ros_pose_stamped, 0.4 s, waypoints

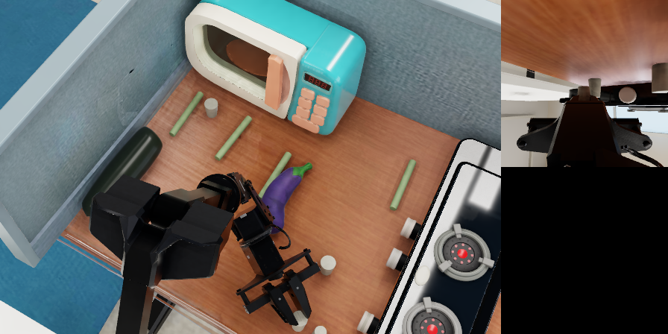R 238 -73 42, -40 -79 -47, 89 -45 0, 13. Camera -11 -160 857, 42 25 -87, 51 -86 0
pose: {position: {x: 0.2379, y: -0.0727, z: 0.0419}, orientation: {x: 0.730, y: 0.449, z: -0.439, w: 0.270}}
gripper: {position: 0.0127}

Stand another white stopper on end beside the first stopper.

pose: {position: {x: 0.2364, y: -0.0752, z: 0.0389}, orientation: {x: 0.729, y: 0.452, z: -0.439, w: 0.268}}
gripper: {position: 0.0090}
